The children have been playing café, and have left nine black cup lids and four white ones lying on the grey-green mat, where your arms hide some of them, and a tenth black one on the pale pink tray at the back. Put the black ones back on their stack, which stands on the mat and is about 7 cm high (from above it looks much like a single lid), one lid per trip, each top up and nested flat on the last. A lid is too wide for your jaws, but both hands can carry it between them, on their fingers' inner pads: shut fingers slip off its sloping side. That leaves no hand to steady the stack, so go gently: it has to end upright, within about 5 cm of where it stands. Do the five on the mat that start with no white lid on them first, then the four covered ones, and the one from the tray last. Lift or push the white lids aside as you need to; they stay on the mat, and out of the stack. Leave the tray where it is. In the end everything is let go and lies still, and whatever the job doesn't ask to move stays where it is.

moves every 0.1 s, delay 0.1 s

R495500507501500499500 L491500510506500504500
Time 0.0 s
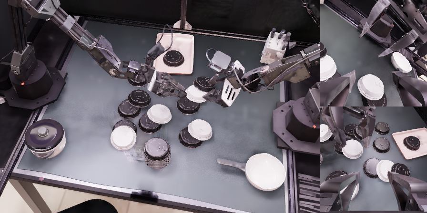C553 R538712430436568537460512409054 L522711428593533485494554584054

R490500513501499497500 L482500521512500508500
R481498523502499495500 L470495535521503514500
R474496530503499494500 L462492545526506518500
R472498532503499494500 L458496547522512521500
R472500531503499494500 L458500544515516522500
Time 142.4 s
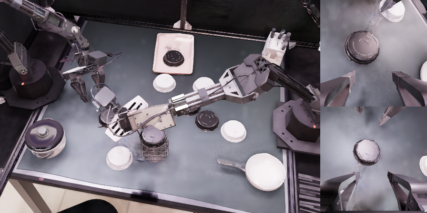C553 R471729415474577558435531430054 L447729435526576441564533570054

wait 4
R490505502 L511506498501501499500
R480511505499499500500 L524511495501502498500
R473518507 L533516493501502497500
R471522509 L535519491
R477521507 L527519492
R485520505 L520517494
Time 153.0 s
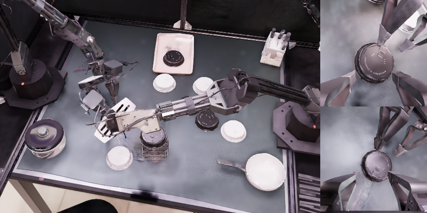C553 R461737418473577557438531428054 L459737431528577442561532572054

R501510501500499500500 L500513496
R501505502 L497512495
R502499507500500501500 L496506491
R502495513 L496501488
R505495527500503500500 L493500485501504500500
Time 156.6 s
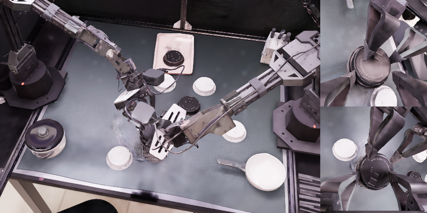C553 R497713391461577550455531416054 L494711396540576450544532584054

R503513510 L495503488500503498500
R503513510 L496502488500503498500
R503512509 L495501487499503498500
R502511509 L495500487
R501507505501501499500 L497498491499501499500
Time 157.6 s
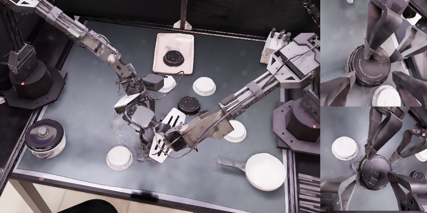C553 R497717390461577550455531417054 L493715397540577449544532584054

R506481488 L496480509500499499500
R510476491 L490480507500500500500
R508480494 L492482503
R504488495 L497485501
R503495496 L501488501
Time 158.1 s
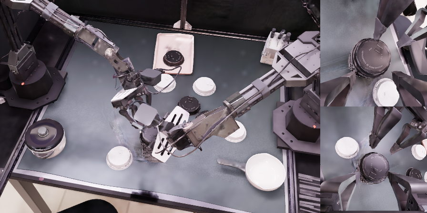C553 R499711388461578550455531416054 L490713400537578450544533584054

R502495496 L502487501
R502495495 L502487501
R502495496 L502487501500499497500
R502497496 L502491501
R501498499 L501495500
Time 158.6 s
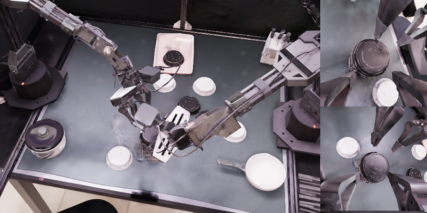C553 R499710387460578549455530416054 L490711400539577450543532584054

L501496499
L501497498
L501498499
L501498499
L501498499
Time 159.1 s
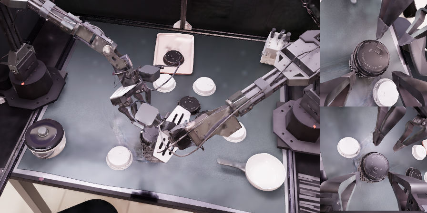C553 R499710387460578549456530416054 L491710400540577450544532584054

L501499499
L501499499
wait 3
R512501506501501500500 L509500507
R525501511501502501500 L517501514500502500500
R544504520500504501500 L532508527500504501500
R558508526500506501500 L543515538500505502500
R565513530500507500500 L548519542499506502500
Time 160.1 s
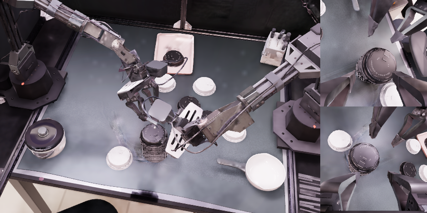C553 R513711393462577551451530418054 L500710407538576448549531582054

R567518531501507500500 L547522542499507502500
R567524531501508499500 L546526539499507502500
R566527530501508499500 L545528539499507502500
R560530528501507499500 L541530535500507502500
R555532525501506498500 L536531532500507502500
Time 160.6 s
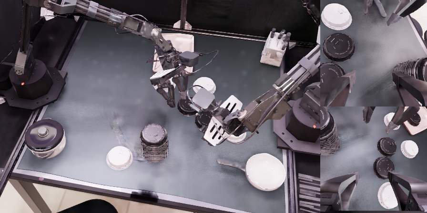C553 R542720406468578554441529424054 L521719425532576444557532576054

R541530519501505498500 L526530523500506501500
R530527515501504498500 L518526516499505501500
R517519509502502498500 L508517508499503501500
R508511505 L503508503
R504506502 L500503500
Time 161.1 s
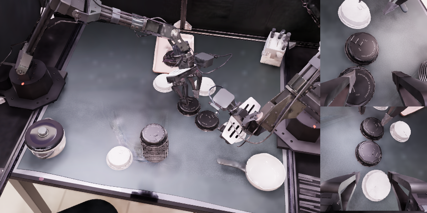C553 R553728411471578555437528427054 L529728432528577443561532573054

R503506502 L499502499
R503506503 L499502499
R503506503 L499502499
R503504502
R502503501
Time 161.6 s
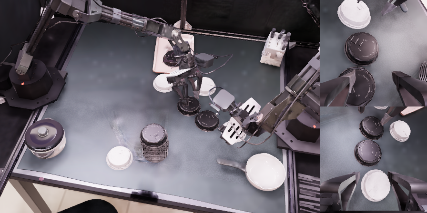C553 R554729411472578556438530428054 L529728431528577442561533572054

R501502501
hold
hold
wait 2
R486500502499500501500 L512504496
R472501504499501501500 L523509492501501500500
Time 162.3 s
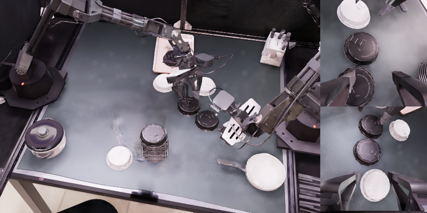C553 R553730412472577557438531428054 L530728431528576442561533572054

R465505506 L528513490
R464509508499501502500 L529513488
R476513506 L521514489
R486515504499500501500 L512514490500501499500
R493515502 L502517492500501500500
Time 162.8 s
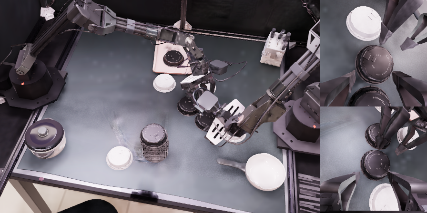C553 R543735415472577557437530428054 L541735429527577442561532572054

R496514502 L497519494500500501500
R499513504 L495519493
R501513505500500499500 L492521492500501503500
R502506509 L494507487500501501500
R502499511500501500500 L495495481
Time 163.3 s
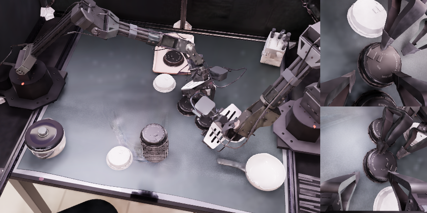C553 R542740415471577557438530428054 L541740429528576442561533572054

R505499515500503500500 L491494468500504500500
R507499518501504500500 L486494456500507500500
R506499514501504500500 L487495463500506500500
R506499512500504499500 L489495472500505500500
R505499512500504499500 L489495471500505500500
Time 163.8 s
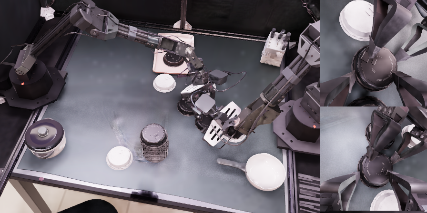C553 R542740417471577557437529428054 L541740425528576442561533572054

R505499511500504499500 L489495471500506501500
R505499512501504499500 L489495472500506501500
R505499512501504499500 L490494472500506501500
R505499512501504499500 L490494472499505501500
R505499511501504499500 L490494472499505501500
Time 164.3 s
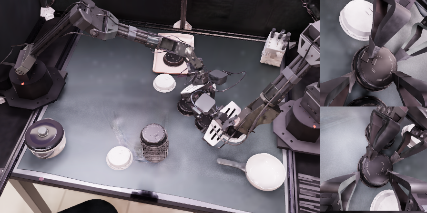C553 R542740417471577556437529428054 L541740425528577442561532572054

R502495509500503499500 L495489477500504499500
R498491506 L499483483500504498500
R499484506500502499500 L496477481500504499500
R498477505 L493473481500503500500
R495465502 L490460479500503500500
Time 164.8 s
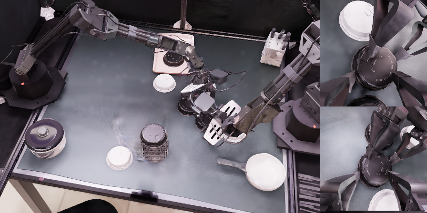C553 R542737417472578557438531427054 L540738425527577442561533572054

R491456500499502502500 L488448477499503499500
R482447494499501502500 L477440472499502498500
R474442488500500501500 L468436468500501499500
R464445481499497501500 L457440462500499499500
R458449477499495502500 L450448458500497499500
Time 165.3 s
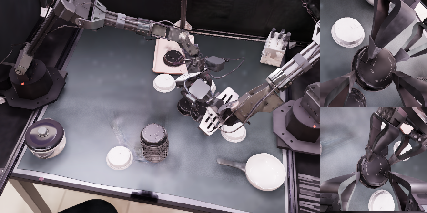C553 R534717413471578556441532426054 L532717420529577443559533574054

R451458475499494503500 L443460456500495499500
R447465473499492502500 L439469455500493499500
R444475472499491502500 L436480454500493500500
R443481472499491502500 L435487454500493499500
R447489474499493502500 L440497458501495499500
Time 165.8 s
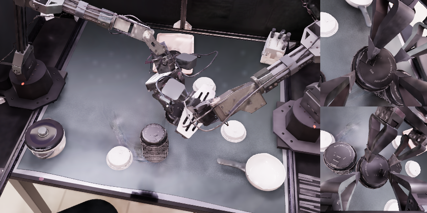C553 R511705399462578551452530418054 L509706405537577448548532582054

R451495478500495502500 L446504462501497499500
R463500487500498503500 L459513471
R474504495 L469519478500501501500
R486504503500501502500 L480520486
R493504508501502501500 L487516489500502502500
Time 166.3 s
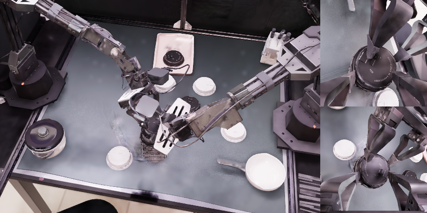C553 R499709391460577549456531415054 L496710396540577450544532584054

R495502509 L490514490
R496502509 L490515490
R497502509 L490516490501502502500
R497502510 L490517491501502502500
R497500509 L490516491501502502500
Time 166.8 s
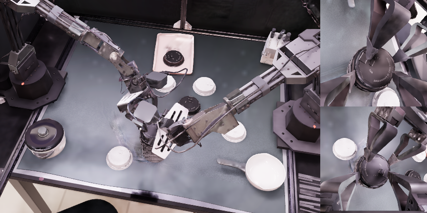C553 R498713391460577549456531416054 L496713396540577450543532584054

R497499509 L491515492501502502500
R496495506499501502500 L492512495
R494492502499500503500 L494510498501501501500
R495491497498500503500 L495507503
R496491492498500503500 L497504508501500501500
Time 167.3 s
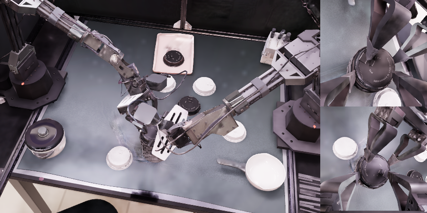C553 R498714390460577549456531416054 L496715396540577450543532584054

R497484489498500503500 L497500511
R497475487497499504500 L497498513
R504477489499499502500 L494486510
R510481493500500500500 L490477506500500499500
R507482496 L491482502
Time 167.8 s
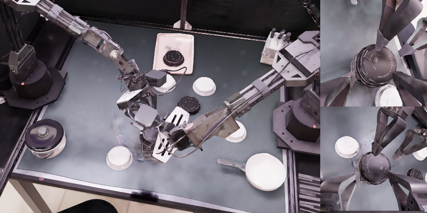C553 R500712388461577550456532416054 L494711399540577450544532584054

R502483497 L494492501
R499485498498499503500 L496500501
R499485498499499503500 L496501501
R499485498499499503500 L496502501
R498486498498499503500 L497502500
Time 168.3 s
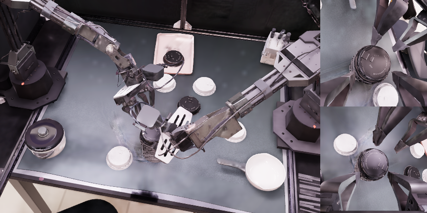C553 R501711387462577550455532417054 L493708399540577450544532584054

R498488498499499502500
R499494499
R499496499
R498497499
R499498499
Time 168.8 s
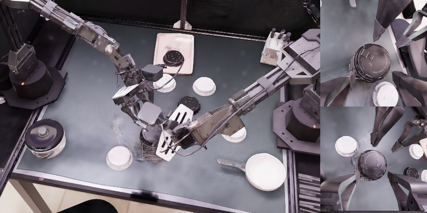C553 R501709387461577550455531416054 L493709399540577450544532584054

R499498499
hold
hold
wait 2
R509497510 L505500511
R518494520 L510501521
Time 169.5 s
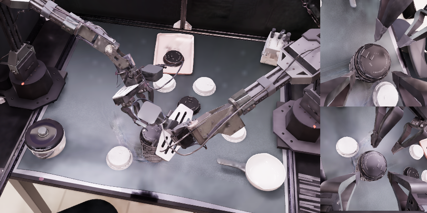C553 R501708387460577549455530416054 L493709399540577450544532584054

R535499538 L519506541
R546506553500502500500 L526510556
R551517561 L529517561499500501500
R552526561500503499500 L529521560
R552536558501502498500 L528524557
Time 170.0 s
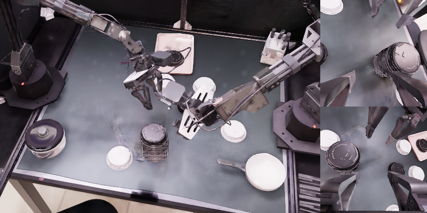C553 R519709407458577549455529416054 L501713421539577449546531583054

R552541556501502498500 L528526555
R547544550501502497500 L525529550499500501500
R543545545501502497500 L522529544
R534541534501502497500 L517527532499501501500
R528536526501501497500 L513524523
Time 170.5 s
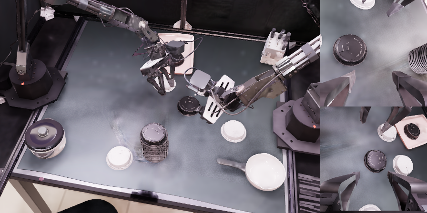C553 R536723427459576550452529417054 L511725442539577449546532583054

R518525515501501497500 L508515513
R512517508500501496500 L505506507
R509512505500501496500 L503502503
R509512505501501496500 L503501502
R509511504501501496500 L503501502
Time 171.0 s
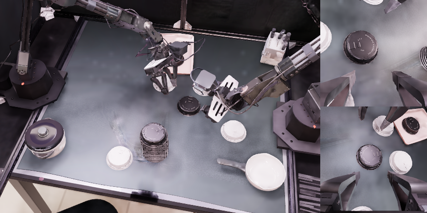C553 R538727429458576550452528417054 L512728444538577449546532583054

R508511504501501496500 L503501502
R507509503500502496500 L502501501
R505506502
R503503501
hold
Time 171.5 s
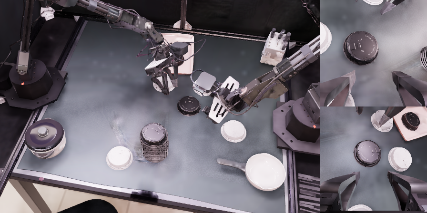C553 R540729430461577550452530417054 L513729444538577448546533582054

hold
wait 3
R484500499500499502500 L511504498
R470502498 L523509496500501500500
R461505498500499503500 L530513497
R462509499 L531514495
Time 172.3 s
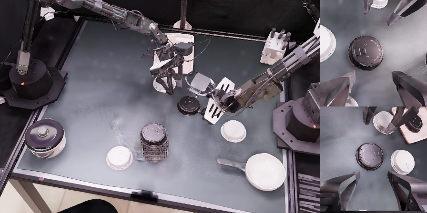C553 R534731430461577551453531417054 L519731445538577448546532582054

R473511500 L522514494
R483513499 L512514493500501499500
R493514500 L503516493500501500500
R498515501500500500500 L497519493
R500514502 L495518492500501502500
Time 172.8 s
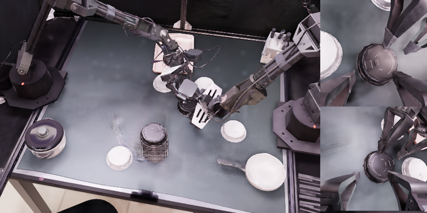C553 R528738430461577551453530417054 L525738445538576448547533582054

R502514503 L493519490
R502507507 L495508486
R502501510 L495501481500501500500
R504499515500502500500 L493499471500504500500
R506497519501504500500 L491496464500506501500
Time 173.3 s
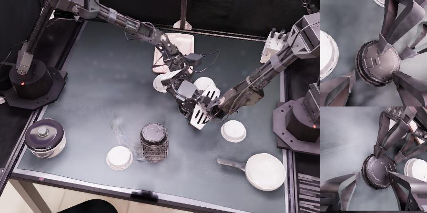C553 R527740433460576551452530417054 L525741442539576448546533582054

R505497514 L491496470500505501500
R505497512 L491496474499505501500
R506498512 L491496473499505501500
R505497511 L491496473499505501500
R505498512501503500500 L492496473499505501500
R505498512501503500500 L492496474499505501500
R506498511 L491496473499505501500
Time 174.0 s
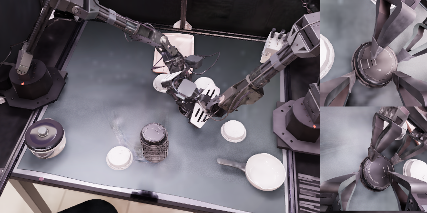C553 R527740433460576551453530417054 L525741441539576448546532583054

R506498511501503500500 L491496473499505501500
R506498512500504500500 L492496474499505501500
R506498512500504500500 L492496473499505501500
R504492498499503500500 L497487494500503499500
R501486485498502501500 L504477515501501498500
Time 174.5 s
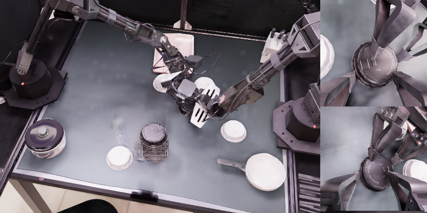C553 R528740433461577550453530417054 L525741441539576448546532582054

R503486487 L504483513501501499500
R501486490 L506489508501500500500
R500493495500500502500 L504494503
R501501498500499500500 L500499497
R501506499 L498505494
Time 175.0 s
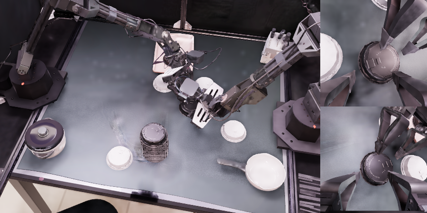C553 R530738431462577551451530418054 L526738445538577448547532582054

R501509501500500500500 L496510492499501501500
R502510503 L494514490
R502510503 L493516490500501503500
R501505507 L494507486500501501500
R503503510 L494501481
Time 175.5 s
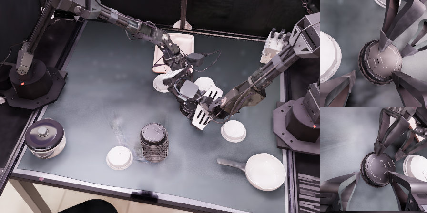C553 R529740432461577551452530418054 L526741444539576448546533582054

R506501515500503499500 L492498471500504501500
R508499519501504499500 L490496462500506501500
R507499514501503499500 L490497469500505501500
R508500513501504499500 L490497471499505501500
R508500513501504499500 L490497471499506501500
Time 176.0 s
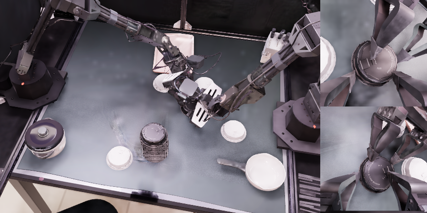C553 R529740434461577551452529418054 L527741441539576449546532583054

R508500513501504499500 L491496471499506501500
R508500513501504499500 L491496471499506501500
R508500513501504499500 L490497471499506501500
R508500513501504499500 L490497471499506501500
R508500513501504499500 L490497471499506501500
R504495502500502499500 L494490492500503501500
R501489490500499499500 L498484513500500501500
R512480489 L493474512
R519472488 L489466512
R533471490 L479463507
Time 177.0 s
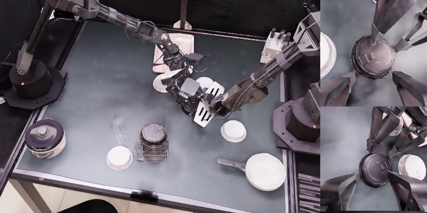C553 R533736432462577551453531418054 L524736444537577448547533582054

R544475494 L467469503
R531485496 L475480501
R514493497 L488487500
R504498498 L495493499
R501498498 L497493500
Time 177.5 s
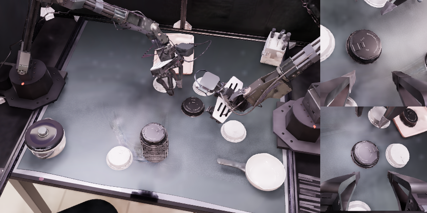C553 R544730431462577551452530418054 L516731445537577448546534582054

R500498498 L498493500
R500499498 L499492500
L499495500
L499497500
hold
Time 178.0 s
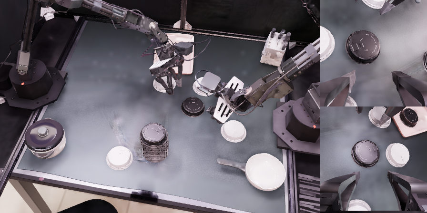C553 R544730430461577550452530417054 L516729445538577448546533582054

hold
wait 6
R486501499 L514507495
R472502498 L528514492
R465507501 L535520489
R464511504501501501500 L534522488
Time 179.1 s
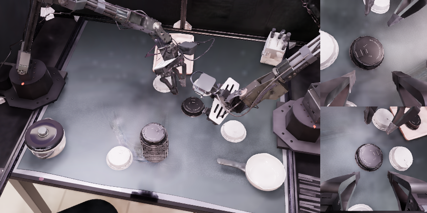C553 R538731429461577550453530417054 L523731444539576449546532583054

R476515506 L524521490
R487517506500501500500 L515521491
R494517506 L505523491
R498516507500501499500 L499524491499501502500
R500513506 L497522490
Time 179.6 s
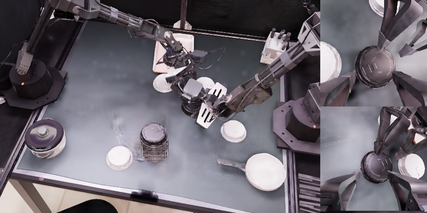C553 R532738431462577551453531417054 L529737442539576449546532583054

R501510506 L497520491
R502508509 L496516485
R504507511500503499500 L494515481499503502500
R505504513501504499500 L493512475499505502500
R507504515501504499500 L491510470499506502500
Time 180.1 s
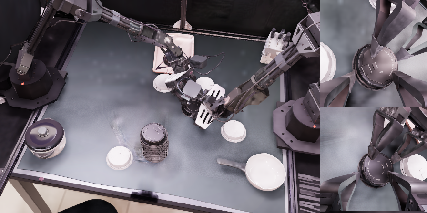C553 R532740432461577551453531417054 L529740441539576448546533583054

R507503514501504499500 L492509471499505502500
R507504514501504498500 L492509472499505503500
R507504514501505498500 L491510472500505503500
R507504514501505498500 L491510472500506503500
R507504514501505498500 L492509472500506502500
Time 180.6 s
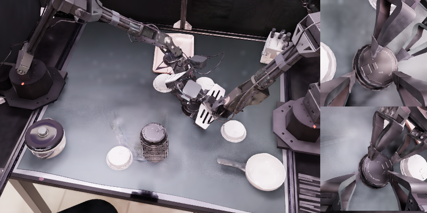C553 R531740433461577551453531417054 L529740441539576448546533583054

R507504514501505498500 L492510472499506502500
R507504514501505498500 L492509471499506503500
R507504514501505498500 L492509472499505503500
R508504514501505498500 L491510472499505503500
R507504514501505498500 L492509473499506502500
R502495511500504500500 L497497477500505500500
R496487508499504502500 L503484481501505498500
R495479506499503502500 L502477480501505498500
R495473505499503502500 L502470479500504498500
R494463502500503502500 L496462478499504499500
